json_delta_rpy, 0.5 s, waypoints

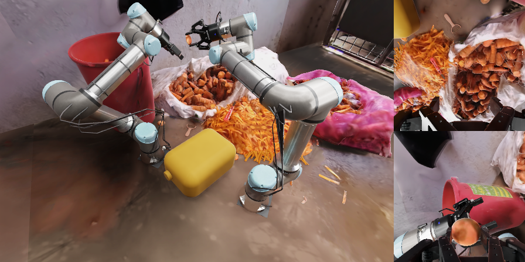R 341 219 607, -16 93 -34, 6 -34 -94, 52. L 353 300 499, 50 -36 -79, 48 87 -9, 87. Camera -554 -269 980, 63 32 -71, 45 -89 0

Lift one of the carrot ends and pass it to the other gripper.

{"right": {"position": {"x": 0.1, "y": -0.1, "z": 0.6}, "grip": 0.13}, "left": {"position": {"x": -11.9, "y": -42.2, "z": 59.4}, "rotation": {"roll": -5.8, "pitch": -15.3, "yaw": -37.0}}}
